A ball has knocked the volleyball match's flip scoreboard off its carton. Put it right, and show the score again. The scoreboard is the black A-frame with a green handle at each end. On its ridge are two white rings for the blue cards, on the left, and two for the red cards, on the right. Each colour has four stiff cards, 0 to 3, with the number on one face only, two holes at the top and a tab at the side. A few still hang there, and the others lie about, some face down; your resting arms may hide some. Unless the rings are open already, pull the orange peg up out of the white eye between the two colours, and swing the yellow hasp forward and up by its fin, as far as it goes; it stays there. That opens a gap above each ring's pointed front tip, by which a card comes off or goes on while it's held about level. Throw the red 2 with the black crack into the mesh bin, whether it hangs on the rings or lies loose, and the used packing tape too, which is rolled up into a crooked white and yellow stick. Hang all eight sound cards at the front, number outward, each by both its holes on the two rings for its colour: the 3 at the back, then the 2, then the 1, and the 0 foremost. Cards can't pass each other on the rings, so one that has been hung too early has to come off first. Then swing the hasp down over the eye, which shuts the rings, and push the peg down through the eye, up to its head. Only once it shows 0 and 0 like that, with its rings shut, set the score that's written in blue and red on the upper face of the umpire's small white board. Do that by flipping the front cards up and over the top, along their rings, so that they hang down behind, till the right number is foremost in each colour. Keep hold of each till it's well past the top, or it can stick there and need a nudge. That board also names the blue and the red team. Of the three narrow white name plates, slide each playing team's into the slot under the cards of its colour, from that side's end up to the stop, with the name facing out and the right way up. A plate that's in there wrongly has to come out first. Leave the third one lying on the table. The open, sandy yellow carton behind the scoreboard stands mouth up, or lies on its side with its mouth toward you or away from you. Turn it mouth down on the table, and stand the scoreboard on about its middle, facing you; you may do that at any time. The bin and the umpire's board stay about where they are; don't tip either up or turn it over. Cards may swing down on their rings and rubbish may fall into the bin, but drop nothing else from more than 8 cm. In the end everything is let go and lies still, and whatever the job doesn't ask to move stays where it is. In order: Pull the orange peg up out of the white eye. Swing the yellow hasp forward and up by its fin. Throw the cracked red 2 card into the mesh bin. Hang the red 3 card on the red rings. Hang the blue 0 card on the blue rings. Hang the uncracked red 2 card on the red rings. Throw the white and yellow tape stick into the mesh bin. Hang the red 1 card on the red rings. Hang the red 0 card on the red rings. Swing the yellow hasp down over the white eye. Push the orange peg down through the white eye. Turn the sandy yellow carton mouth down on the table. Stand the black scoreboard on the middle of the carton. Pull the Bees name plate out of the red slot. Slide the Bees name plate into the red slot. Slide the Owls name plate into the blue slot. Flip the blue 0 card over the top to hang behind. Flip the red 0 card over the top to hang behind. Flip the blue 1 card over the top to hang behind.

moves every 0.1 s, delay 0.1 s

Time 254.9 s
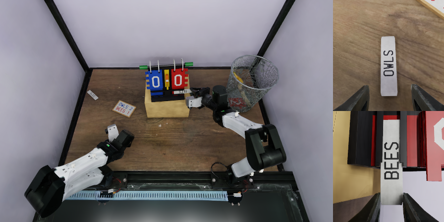C559 R530695397441529576498406534024 L428733347471571564592502539043

R508499499500503499500
R504500499
hold
hold
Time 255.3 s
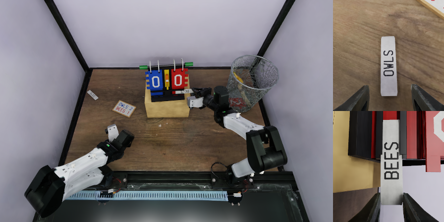C559 R532695397443529577498406534024 L428733347471571564592502539043

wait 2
R503500500
R507500500
R512500501
R516500501
R517500501
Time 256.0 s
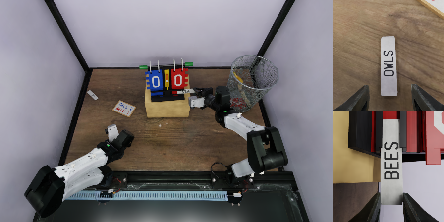C559 R534695397444529578498406534024 L428733347471571564592502539043

R516500500
R515500500
R513500499
R509500499
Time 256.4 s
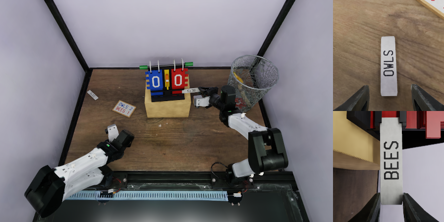C559 R542695398446529579498406533024 L428733347471571564592502539043

R507500498500497501500
R503501497499496501500
R501503496499495501500
R500504496499495501500
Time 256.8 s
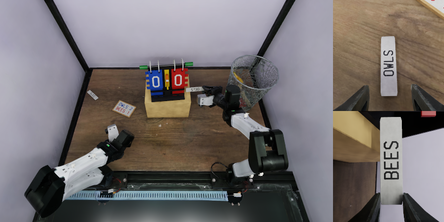C559 R546694399448528580499405532024 L428733347471571564592502539043

R499504496498495501500
R500504496498495501500
R499505496498494501500
R497505496498494501500
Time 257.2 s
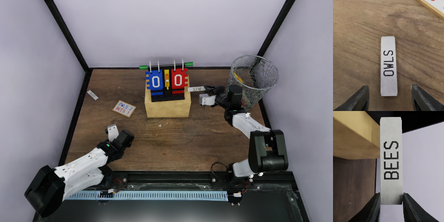C559 R548693399448528581499405532024 L428733347471571564592502539043

R494505495498494501500
R492505495498495501500
R492505496498495500500
R493506496498495500500
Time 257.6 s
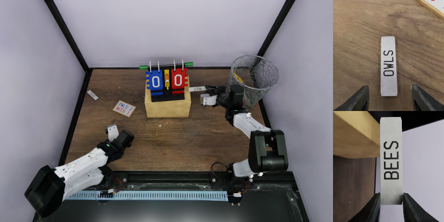C559 R549693399447527580499405532024 L428733347471571564592502539043

R493506496498496500500
R495506497497497501500
R497506498497498500500
R498506499
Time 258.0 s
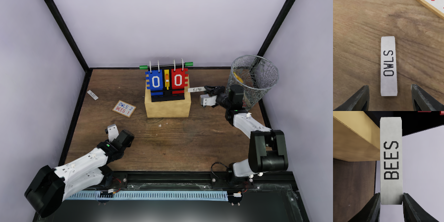C559 R547693398444527578499405532024 L428733347471571564592502539043

R499504500
R499503501
R499501502
R500501502
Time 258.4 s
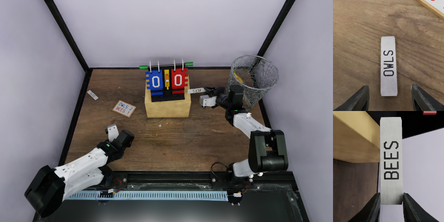C559 R547694398444529577498406534024 L428733347471571564592502539043

R501500502
R501498502
R500497502
R500497502
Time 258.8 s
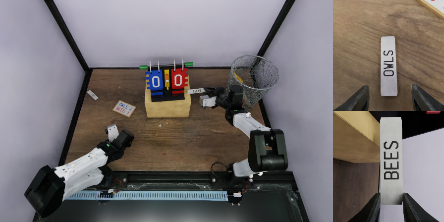C559 R547695398444529577498406535024 L428733347471571564592502539043

R500497502
R501497502
R501497502
R501497502
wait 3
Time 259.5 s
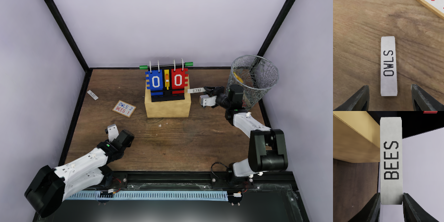C559 R547694398444529577498406534024 L428733347471571564592502539043

hold
R509498493
R518496486
R527497477495499499500
R533498468491498498500
R526511463484495497500
R518521463478492495500
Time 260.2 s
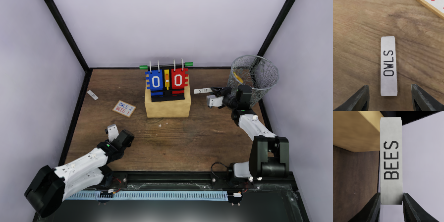C559 R557692394447532579497407536024 L428733347471571564592502539043

R506530465475490494500
R500535464473490493500
R493542464471490493500
R490546464470491493500
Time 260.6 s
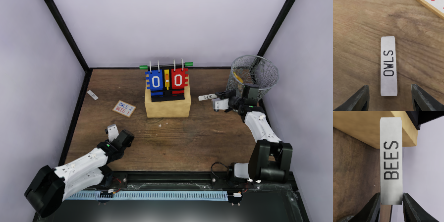C559 R561698387446552566487417555024 L428733347471571564592502539043

R486545467470492492500
R482543469470493491500
R479540472471493491500
R481539475471494491500
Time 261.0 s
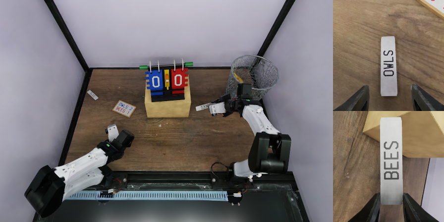C559 R556709381447571546476436573024 L428733347471571564592502539043

R483538477471494492500
R485536478471494492500
R486534479471494492500
R486532478471494493500
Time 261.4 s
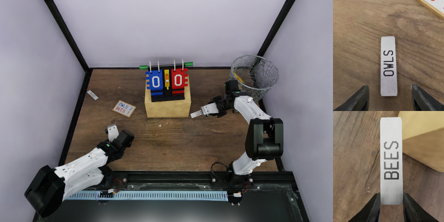C559 R550720380451584523466457584024 L428733347471571564592502539043

R486531477470494493500
R487530476470493494500
R488530475471494494500
R491528475473494495500
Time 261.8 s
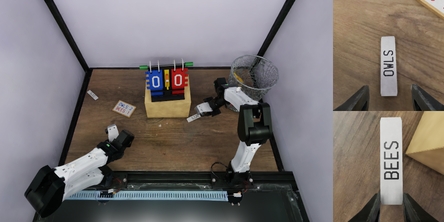C559 R545729380455589500458479588024 L428733347471571564592502539043

R494519475479496496500
R497515477484497497500
R499511478488498498500
R499511482490499499500
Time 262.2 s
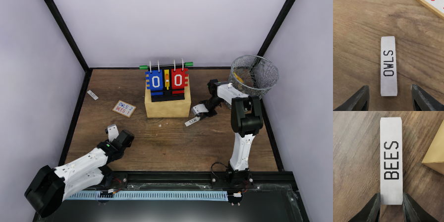C559 R543735377458590488455492589024 L428733347471571564592502539043

R499511483491499499500
R499508484492499500500
R499508486493499500500
R499509486493499500500
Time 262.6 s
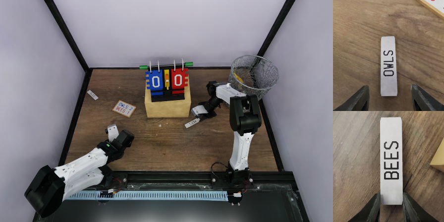C559 R543738376459590484455495589024 L428733347471571564592502539043

R499511486494499500500
R499511487494499500500
R499508486495499500500
R499507485494499500500
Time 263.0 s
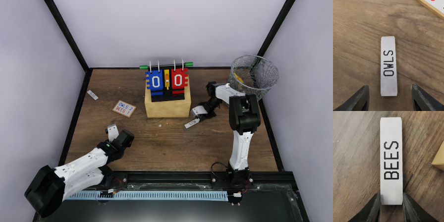C559 R543740377459590484455495589024 L428733347471571564592502539043

R499506483494499500500
R499505482493499500500
R499505482493499500500
R500505481493499500500
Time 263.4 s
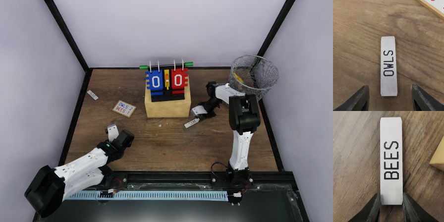C559 R543740378459590485455494589024 L428733347471571564592502539043

R500505482493499500500
R500504485494499500500
R500501490496500500500
R499500495
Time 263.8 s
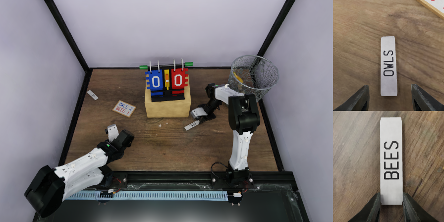C559 R543741374460589480454499589024 L428733347471571564592502539043

R499499497
hold
R499498501
R499498501
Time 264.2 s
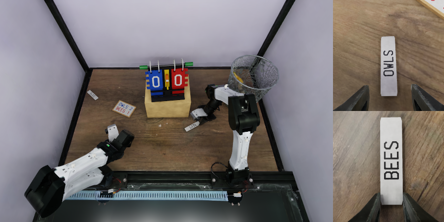C559 R543742373460589479454500589024 L428733347471571564592502539043

R499498501
R499498501
R499498501
R499498501
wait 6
R500499501500500500519
R500499501500500500519
R500499501500500500513
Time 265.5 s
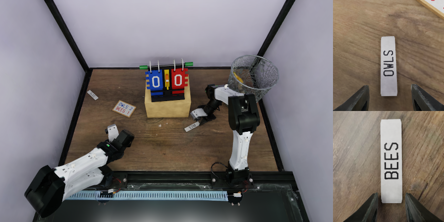C559 R543741373459589479454500589036 L428733347471571564592502539043

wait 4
R500499502
R500499502
R500499502
R500500503
R500500503
R500500502
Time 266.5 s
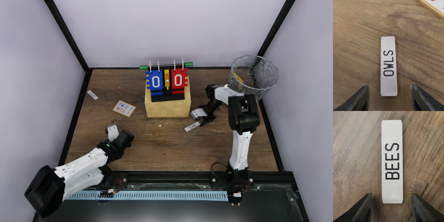C559 R543741373459589479454500589042 L428733347471571564592502539043

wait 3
R500495500
R500489500
R500481499500502500500
R500473497501505500500
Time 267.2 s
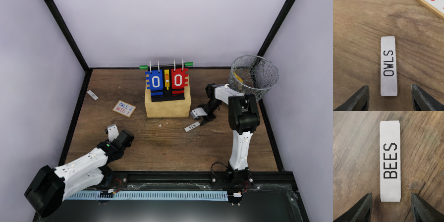C559 R543740373459589479454500589042 L428733347471571564592502539043

R499472494501511500500
R497472492503517500500
R496480488502523501500
R495491486500527500500
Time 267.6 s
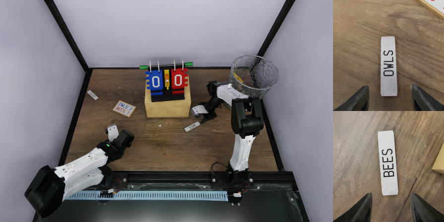C559 R543733372458589484462498593042 L428733347471571564592502539043

R493496491501529500500
R491498496502530500500
R491497498503531501500
R491496500504531501500
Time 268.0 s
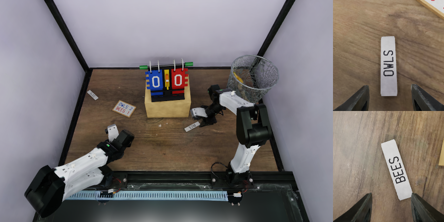C559 R541731366456590495490501599042 L428733347471571564592502539043

R492496502504532500500
R493497503504532500500
R495498504504533499500
R497498504504533498500
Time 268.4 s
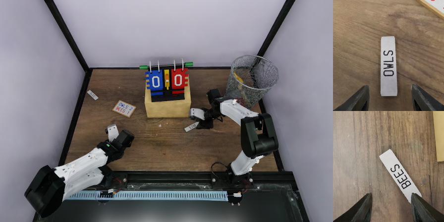C559 R538729363456590507517500599042 L428733347471571564592502539043

R497498505504533498505
R498498506505534498505
R499499507505534499500
R500499507505535499500
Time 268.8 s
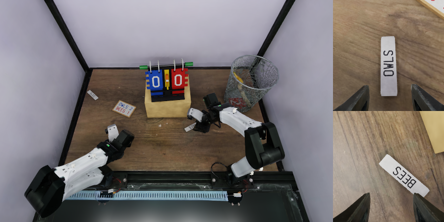C559 R536728361460590517539500592047 L428733347471571564592502539043

R500497509506535499500
R500497509506535499500
R500497509506535499500
R501497509506536500500
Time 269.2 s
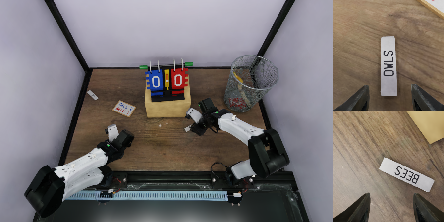C559 R534728360469591528565498576047 L428733347471571564592502539043

R502497509507536500500
R503497510507536500500
R504496510507536500500
R504496511508536500500
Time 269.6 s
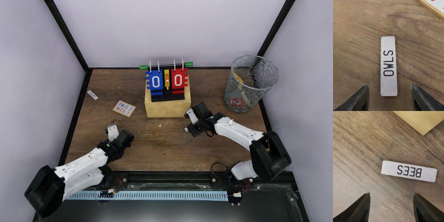C559 R532728358479591535583498555047 L428733347471571564592502539043

R504496512508536500500
R503495512508536500500
R503495513507537499500
R502494514507537499500
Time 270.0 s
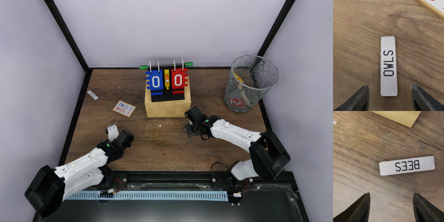C559 R531728357491591541595497530047 L428733347471571564592502539043

R503494514507537499500
R504494513508536499500
R505495512508536498500
R505495512508535498500
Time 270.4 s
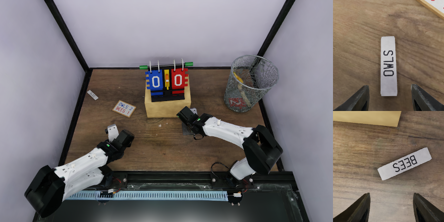C559 R529727358502591542600496504047 L428733347471571564592502539043

R505495512507535498500
R505495512507535497500
R505496511507535497500
R505496510507534496500
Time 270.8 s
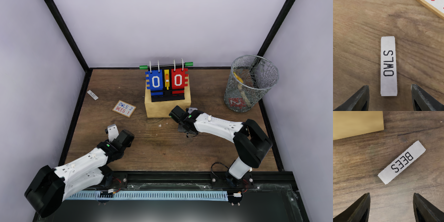C559 R527726360514591539597496475047 L428733347471571564592502539043

R507497508507534496500
R507497508507533496500
R507497508507533495500
R507497507507532495500
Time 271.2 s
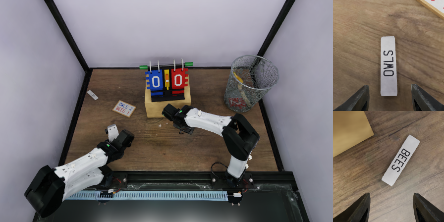C559 R525726361526591533583496444047 L428733347471571564592502539043

R507497507507532494500
R508497505507532494500
R508503505507529493500
R509508504506525493500
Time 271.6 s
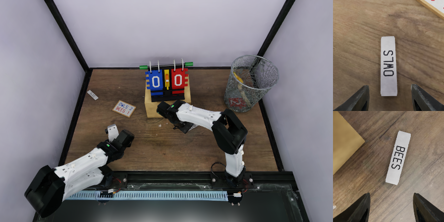C559 R524726362534590525565496424047 L428733347471571564592502539043

R510508503505518493500
R510508503505511494500
R509506504505507495500
R507507505505504496500
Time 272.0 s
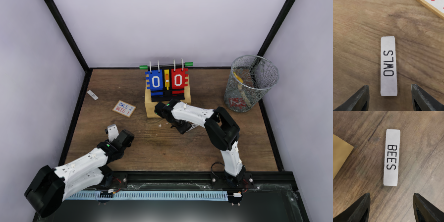C559 R524729362540589520551496414047 L428733347471571564592502539043

R507510505504503495500
R507513505504502495500
R507515505504502495500
R507512505504501495500
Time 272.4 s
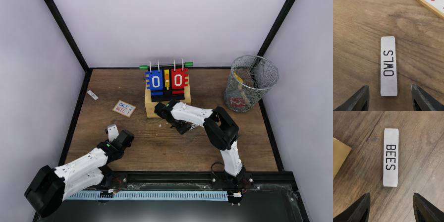C559 R524731362541589519549496413047 L428733347471571564592502539043

R508510504503501495500
R509508504503501495500
R509507503503500495500
R509507503503500495500
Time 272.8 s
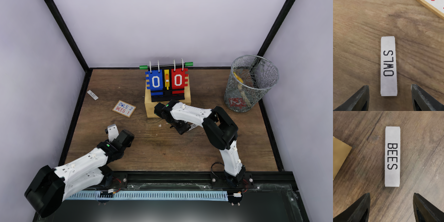C559 R524731362541589519548497412047 L428733347471571564592502539043

R509507503503500495500
R508506504503500495500
R506503504503500496500
R504500504503500497500
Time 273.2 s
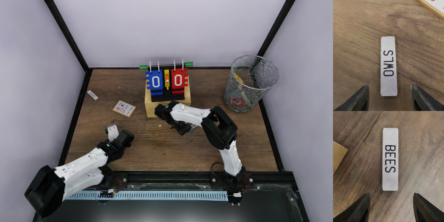C559 R525733362544588520548496412047 L428733347471571564592502539043

R503499502
R501498501
hold
R500505500
